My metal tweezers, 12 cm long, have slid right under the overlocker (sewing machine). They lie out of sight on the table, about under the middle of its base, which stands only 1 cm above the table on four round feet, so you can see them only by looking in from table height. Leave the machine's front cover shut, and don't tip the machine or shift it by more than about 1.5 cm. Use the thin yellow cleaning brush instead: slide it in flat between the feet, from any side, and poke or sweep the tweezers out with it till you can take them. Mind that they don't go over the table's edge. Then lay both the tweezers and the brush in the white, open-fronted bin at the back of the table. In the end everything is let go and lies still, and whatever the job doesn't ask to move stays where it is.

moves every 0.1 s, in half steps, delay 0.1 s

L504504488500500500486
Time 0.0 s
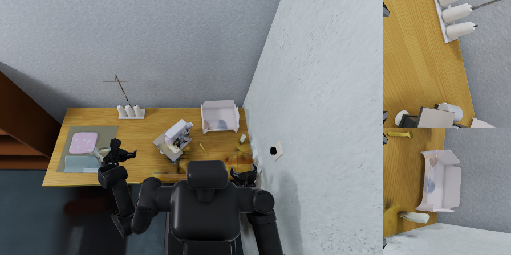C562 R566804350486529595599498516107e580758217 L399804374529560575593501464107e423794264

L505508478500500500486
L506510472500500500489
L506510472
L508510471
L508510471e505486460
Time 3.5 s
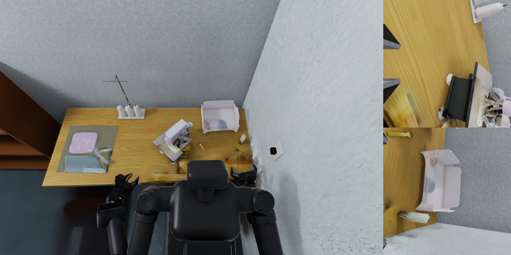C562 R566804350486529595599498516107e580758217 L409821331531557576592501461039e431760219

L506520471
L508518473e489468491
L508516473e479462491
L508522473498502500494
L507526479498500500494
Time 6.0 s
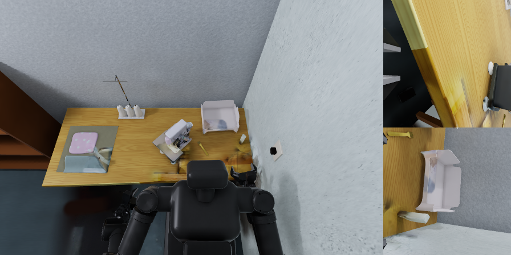C562 R566804350486529595599498516107e580758217 L412850316532558575592501461032e423760222

L504524501e490514513
L502524498
L502528498
L504532499
L504530499
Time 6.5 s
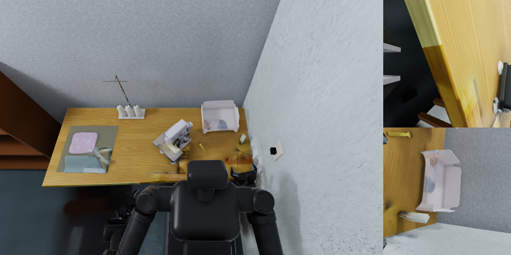C562 R566804350486529595599498516107e580758217 L412857315532558575592501460032e422764225

L504530499
L504532499
L504530499
L504524499
L502522498
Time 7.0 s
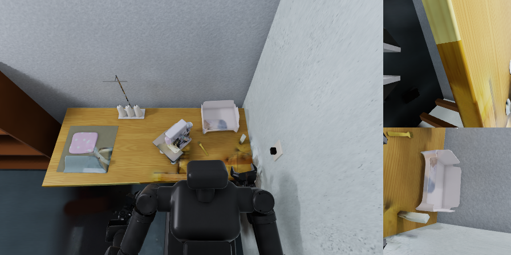C562 R566804350486529595599498516107e580758217 L413864314532558575592501460032e423769228

L502522498
L504522499
L504518499
L504516499
L504516501
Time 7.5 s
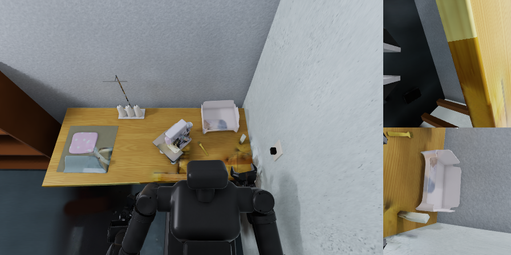C562 R566804350486529595599498516107e580758217 L413869314532558575592501461032e424773231

L504514501e492508513
L504512501e491506511
L502512498
L502510500
L500510500
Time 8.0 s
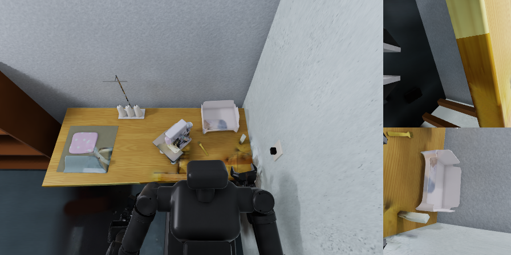C562 R566804350486529595599498516107e580758217 L413872314532558575592500460032e423775233

L502510500
L504510499
L504510499
L504512499
L504512501
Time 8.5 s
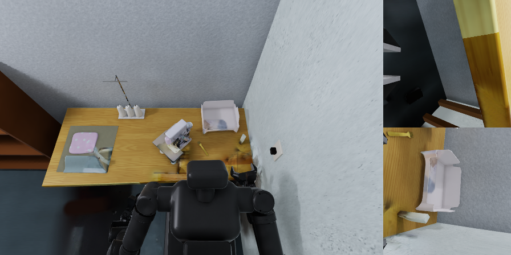C562 R566804350486529595599498516107e580758217 L413875314532558575592501461032e423777234

L504510501
L502510500
L504506499
L504504501
hold
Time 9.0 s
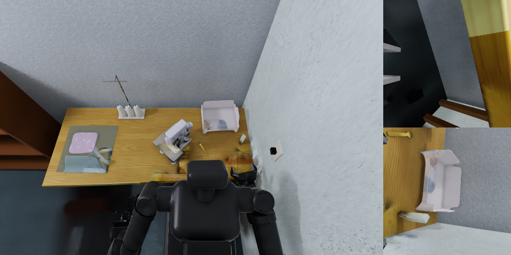C562 R566804350486529595599498516107e580758217 L413876313532558575592501461032e424778236

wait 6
L512500500
L524500501500498498500
L530500500
L530500500500496500500
L528500500
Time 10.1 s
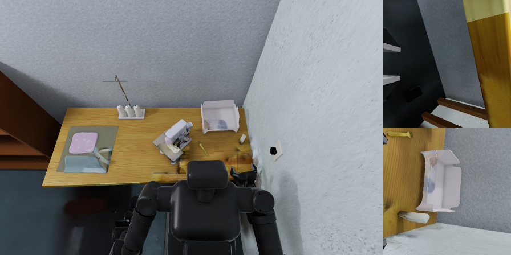C562 R566804350486529595599498516107e580758217 L418877314532557575592500461032e426778235

L530500500
L528498502500496500500
L522498501e493490495
L522500499e488490496
L526500499
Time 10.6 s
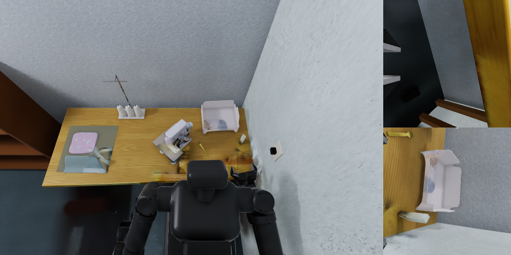C562 R566804350486529595599498516107e580758217 L424877314529557576593500464032e428777232

L532500500500498500500
L530500500
L530500500500496500500
L528500502e495492495
L530498500e490492497
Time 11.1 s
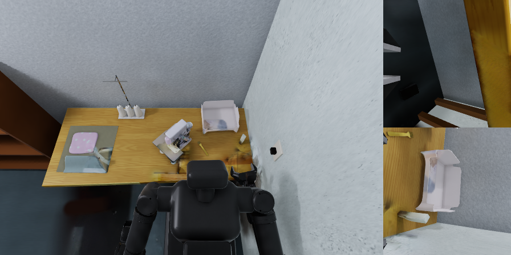C562 R566804350486529595599498516107e580758217 L432877315528557577594501466032e430776231

L522498499498500498500
L522500499498498498500
L524500501500496500500
L530500500
L530500500500496500500e492496499
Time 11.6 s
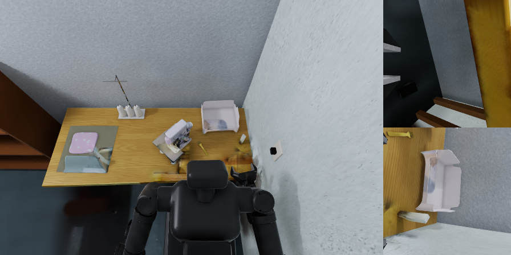C562 R566804350486529595599498516107e580758217 L438877315527557577594500467032e430775230

L528500502e488494500
L533500498
L532500500500498500500
L522500501
L522500501e492498501
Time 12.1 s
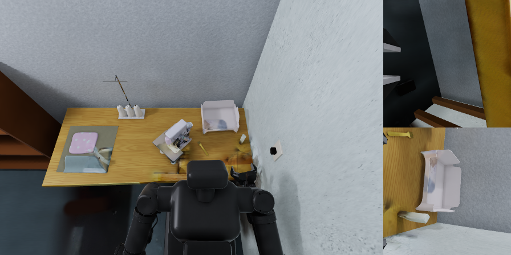C562 R566804350486529595599498516107e580758217 L445877315525557578595500469032e431775229

L522500501500496500500e490498503
L530500500
L532500502
L530498504500496500500
L530498504
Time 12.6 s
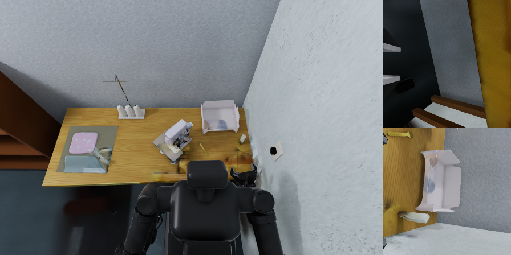C562 R566804350486529595599498516107e580758217 L452877315523557579596500471032e431775229

L528498502e494500503
L520500501e483500506
L520500503500498500500
L520500503
L520498503
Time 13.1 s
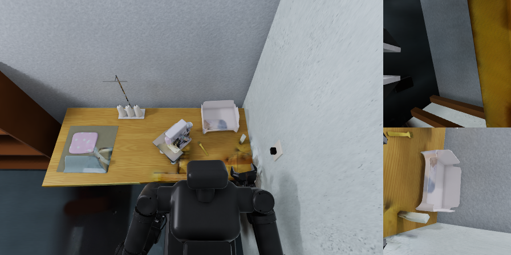C562 R566804350486529595599498516107e580758217 L458877315522557579596500473032e431776229

L516498502e489502507
L516500502e487502508
L516500502500498500500
L512500502
L512500502
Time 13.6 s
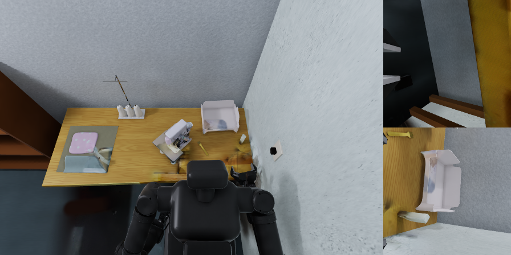C562 R566804350486529595599498516107e580758217 L462877316521557579597500475032e431776230

L510500501e489502507
L510500501e487502508
L510500501
L508500501
L508498503
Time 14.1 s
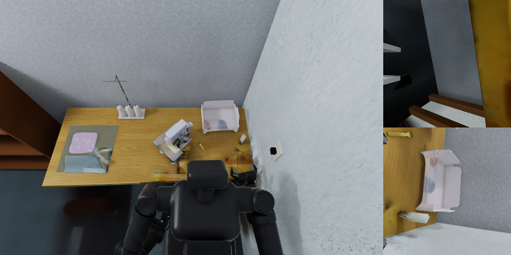C562 R566804350486529595599498516107e580758217 L465877316520557579597500475032e431777231

L510498503500498500500
L510498503
L508500501e491502507
L508500501e489504509
L508500501500498500500
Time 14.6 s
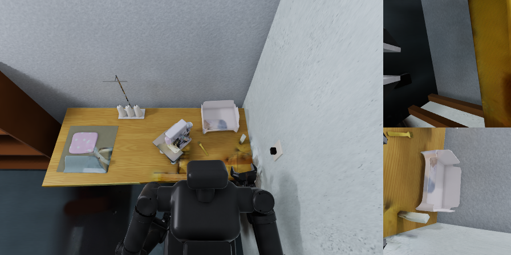C562 R566804350486529595599498516107e580758217 L467877316520557580597500476032e431777231

L504500501
hold
hold
hold
L499456508498500500500
L502410514496502499500
